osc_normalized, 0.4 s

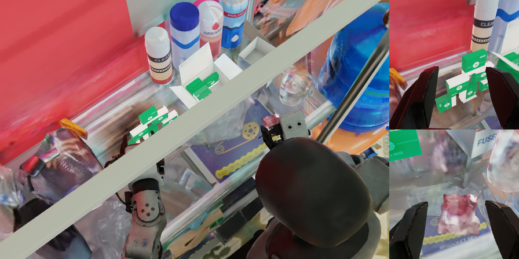R 225 -169 34, 84 -27 -48, -31 -95 0, 54. L 342 106 141, 86 -45 -22, -47 -88 -3, 46. Camera 15 222 959, 31 -24 -92, -61 -79 0

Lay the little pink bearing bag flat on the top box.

[0.000, 0.000, 0.000, 0.000, 0.000, 0.000, -0.35, 0.044, 0.223, 0.129, 0.045, 0.068, -0.268, -0.11]
